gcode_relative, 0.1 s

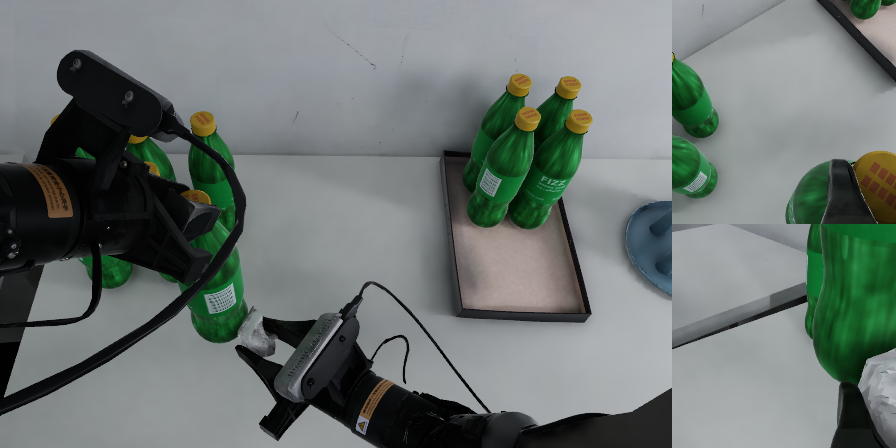R 236 37 156, 56 79 -23, 81 -58 0, 31. L 263 79 358, 53 -45 -72, -64 -77 1, 27. Camera 2 -8 721, 56 -6 -83, -4 -100 5

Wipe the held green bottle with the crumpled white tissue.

T1 G91 G1 X0.0 Y0.0 Z0.0 A0.0 B0.0 C0.0 S24.8
T2 G91 G1 X0.0 Y0.0 Z0.0 A0.0 B0.0 C0.0 S0.0
